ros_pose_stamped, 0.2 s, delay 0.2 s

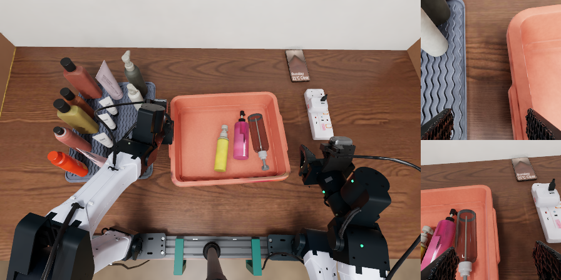R 247 -245 243, 90 8 -42, 6 -100 -6, 58. L 365 183 124, 67 1 -74, -4 -100 -5, 55. Camera 53 30 802, 36 -1 -93, 1 -100 2
right_pose: {position: {x: 0.2466, y: -0.2446, z: 0.2435}, orientation: {x: -0.842, y: -0.010, z: -0.537, w: 0.042}}
right_gripper: {position: 0.0581}
left_pose: {position: {x: 0.3654, y: 0.1829, z: 0.1237}, orientation: {x: -0.934, y: 0.029, z: -0.357, w: 0.017}}
left_gripper: {position: 0.0548}

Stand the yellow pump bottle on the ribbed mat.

right_pose: {position: {x: 0.2467, y: -0.2446, z: 0.2432}, orientation: {x: -0.842, y: -0.010, z: -0.537, w: 0.042}}
right_gripper: {position: 0.0584}
left_pose: {position: {x: 0.3510, y: 0.0574, z: 0.1298}, orientation: {x: -0.986, y: 0.087, z: -0.091, w: -0.105}}
left_gripper: {position: 0.0538}
